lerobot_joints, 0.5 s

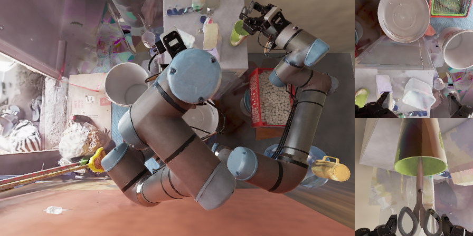R joints 69 -92 90 -150 -35 -23, 653 -103 810, 77 58 -27, -60 80 1, 69. L joints 42 -102 43 -50 -70 -43, 364 155 904, 46 0 -89, 1 100 1, 88. Camera 133 177 1396, 14 0 -99, 0 -100 0
{"right_j1.pos": 68.9, "right_j2.pos": -91.5, "right_j3.pos": 89.7, "right_j4.pos": -149.9, "right_j5.pos": -35.3, "right_j6.pos": -22.8, "right_grip.pos": 79, "left_j1.pos": 42.0, "left_j2.pos": -101.6, "left_j3.pos": 42.9, "left_j4.pos": -50.1, "left_j5.pos": -70.1, "left_j6.pos": -43.4, "left_grip.pos": 100}

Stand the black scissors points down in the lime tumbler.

{"right_j1.pos": 68.7, "right_j2.pos": -91.9, "right_j3.pos": 94.0, "right_j4.pos": -154.1, "right_j5.pos": -35.0, "right_j6.pos": -23.0, "right_grip.pos": 68, "left_j1.pos": 42.0, "left_j2.pos": -101.6, "left_j3.pos": 42.9, "left_j4.pos": -50.1, "left_j5.pos": -70.1, "left_j6.pos": -43.4, "left_grip.pos": 100}
